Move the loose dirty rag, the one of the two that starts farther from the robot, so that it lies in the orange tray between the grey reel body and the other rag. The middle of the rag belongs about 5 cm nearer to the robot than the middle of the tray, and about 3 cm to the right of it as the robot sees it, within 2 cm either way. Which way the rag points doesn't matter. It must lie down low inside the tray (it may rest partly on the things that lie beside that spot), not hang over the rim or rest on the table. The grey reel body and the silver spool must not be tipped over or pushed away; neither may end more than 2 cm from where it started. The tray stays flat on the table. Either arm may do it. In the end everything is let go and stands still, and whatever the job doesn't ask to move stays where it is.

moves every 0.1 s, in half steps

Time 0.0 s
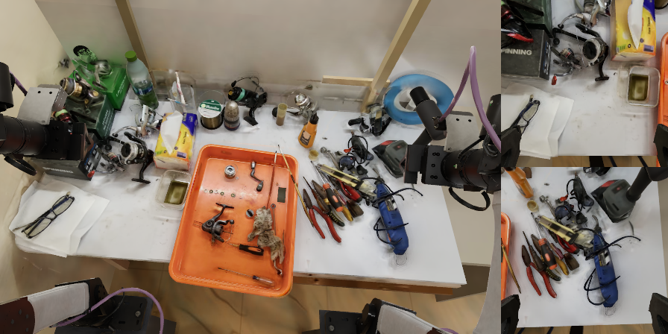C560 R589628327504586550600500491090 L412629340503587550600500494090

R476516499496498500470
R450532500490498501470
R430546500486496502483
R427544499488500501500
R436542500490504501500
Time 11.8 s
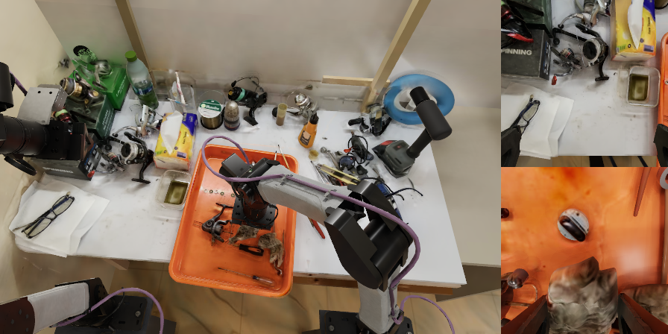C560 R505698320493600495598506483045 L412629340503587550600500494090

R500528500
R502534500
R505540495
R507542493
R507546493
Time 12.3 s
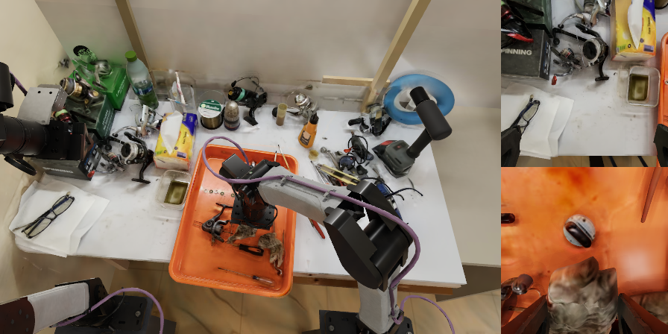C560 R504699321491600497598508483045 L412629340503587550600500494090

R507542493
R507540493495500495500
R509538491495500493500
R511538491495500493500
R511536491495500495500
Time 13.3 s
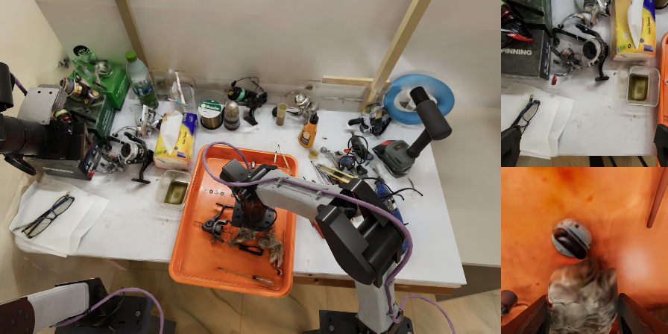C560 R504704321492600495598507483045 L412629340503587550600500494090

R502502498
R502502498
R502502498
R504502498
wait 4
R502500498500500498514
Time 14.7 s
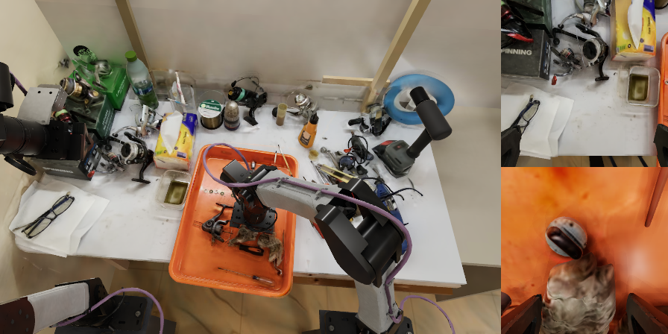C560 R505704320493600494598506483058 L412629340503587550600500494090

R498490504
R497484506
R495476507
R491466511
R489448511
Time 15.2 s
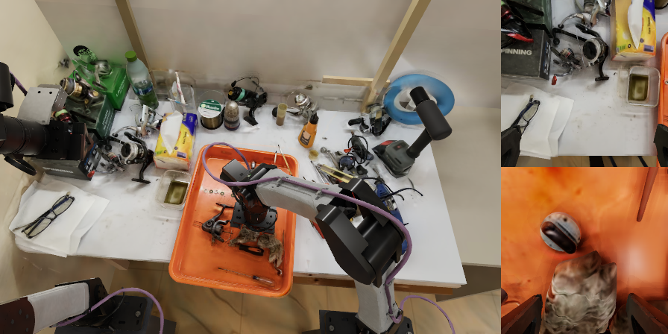C560 R506703320495600493598504483058 L412629340503587550600500494090

R489432511
R497406508506494503500
R505384507508488501500
R533366504510480499500
R556360499512472497500
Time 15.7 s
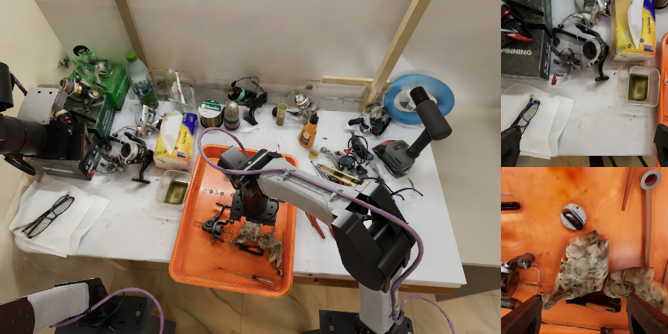C560 R507689321496600494599503487058 L412629340503587550600500494090

R582376492509470493500
R596392491509468491500
R568426494507474493500
R538452495506482497500
R513474494504488500500
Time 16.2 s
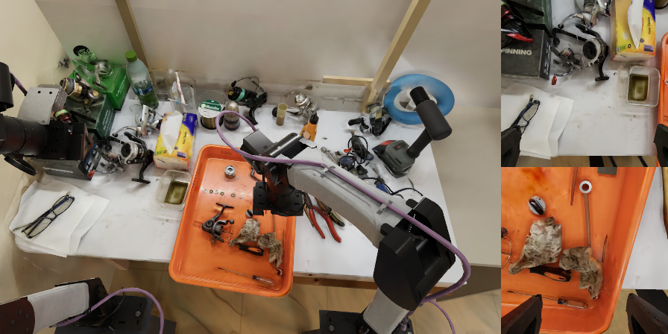C560 R519675320501600497600499499058 L412629340503587550600500494090

R504482498504490502500
R500482500504494503500
R500482500504494503500
R498482500504496503500
R498484502504498503500
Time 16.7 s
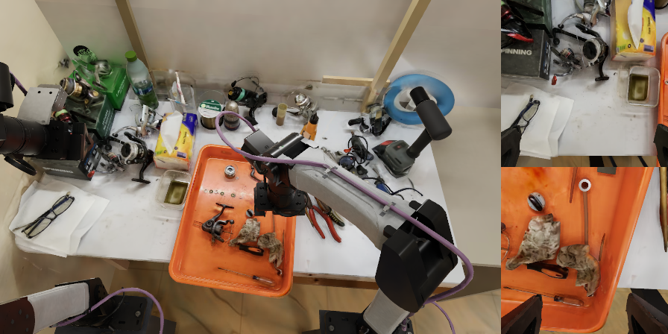C560 R520674319501600497600499502058 L412629340503587550600500494090

R498490502
R496496502
R496498502
R496498502
R496498502
R496498502
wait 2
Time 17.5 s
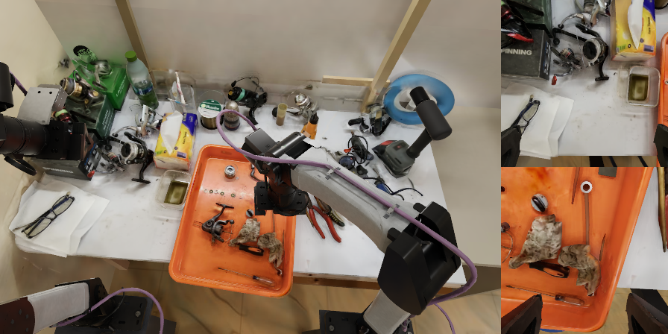C560 R520672320500600498600500502058 L412629340503587550600500494090

hold
hold
hold
hold
hold
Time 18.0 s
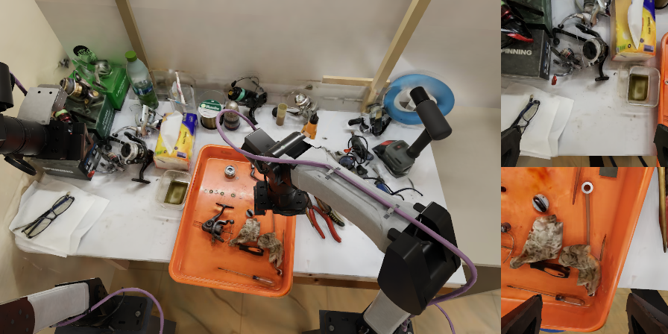C560 R520672320500600499600500502058 L412629340503587550600500494090

hold
hold
hold
hold
hold
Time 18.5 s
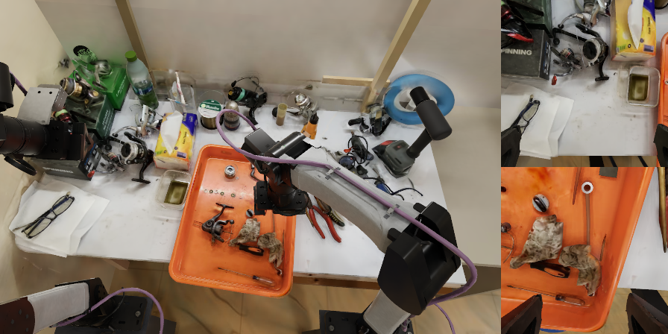C560 R520672320500600499600500502058 L412629340503587550600500494090

hold
hold
hold
hold
hold
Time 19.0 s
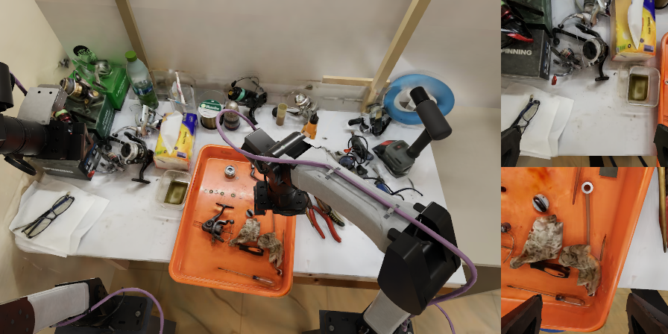C560 R520672320500600499600500502058 L412629340503587550600500494090

done
